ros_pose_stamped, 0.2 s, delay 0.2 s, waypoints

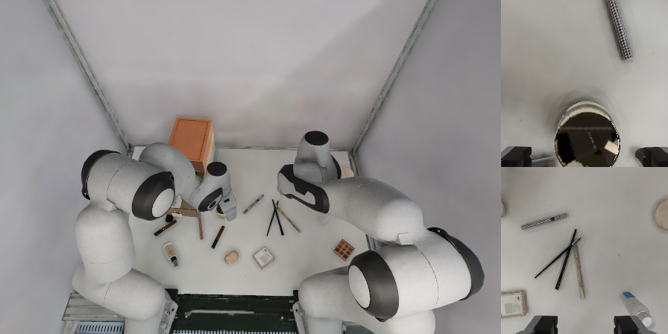R 374 -235 263, 0 0 -100, 50 -87 0, 38. L 388 67 73, 0 0 -100, -87 -50 0, 76. Camera -165 -30 1181, 56 -2 -83, 0 -100 2
right_pose: {position: {x: 0.3736, y: -0.2347, z: 0.2635}, orientation: {x: -0.966, y: -0.260, z: 0.000, w: 0.002}}
right_gripper: {position: 0.0381}
left_pose: {position: {x: 0.3880, y: 0.0671, z: 0.0732}, orientation: {x: 0.865, y: -0.501, z: 0.001, w: 0.002}}
left_gripper: {position: 0.0764}

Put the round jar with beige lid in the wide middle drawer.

right_pose: {position: {x: 0.3736, y: -0.2347, z: 0.2635}, orientation: {x: -0.967, y: -0.255, z: 0.001, w: 0.001}}
right_gripper: {position: 0.0396}
left_pose: {position: {x: 0.3880, y: 0.0671, z: 0.0582}, orientation: {x: 0.866, y: -0.500, z: 0.001, w: 0.001}}
left_gripper: {position: 0.0780}
